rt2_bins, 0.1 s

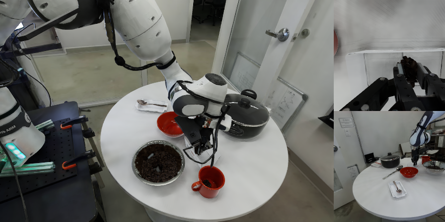R 612 -207 44, -3 1 -100, 5 100 1, 23. Camera 260 -578 658, 36 68 -64, 90 -44 3

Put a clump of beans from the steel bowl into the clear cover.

0 128 128 129 128 128 128 255
